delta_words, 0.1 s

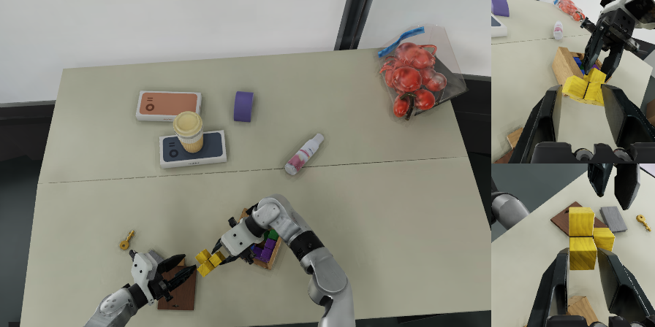R -75 942 219, -70 54 -46, -64 -19 75, 24. L -145 921 202, 76 22 61, 64 -38 -67, 36. Camera 1058, -2 90 43, 100 2 0

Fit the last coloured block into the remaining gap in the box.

R right 3 up 15 away 2 tipnear 9 cw 5 tipleft 5 close 15 L right 9 up 9 cw 1 tipright 11 close 1
